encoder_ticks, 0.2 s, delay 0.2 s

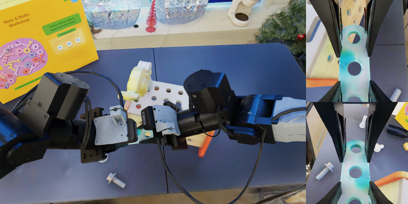R joints 56 103 71 -1 -24 -32, 224 62 181, 8 87 -49, 97 5 25, 31. L joints -43 77 60 -35 19 44, 222 114 183, 20 -64 -74, -97 -2 -24, 30. Camera 15 71 631, 55 -8 -83, -12 -99 1
2690,3216,2854,2038,1770,1688,31,1554,2927,2732,1654,2268,2544,30

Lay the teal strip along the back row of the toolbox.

2690,3217,2850,2041,1767,1693,20,1554,2927,2732,1655,2267,2544,47
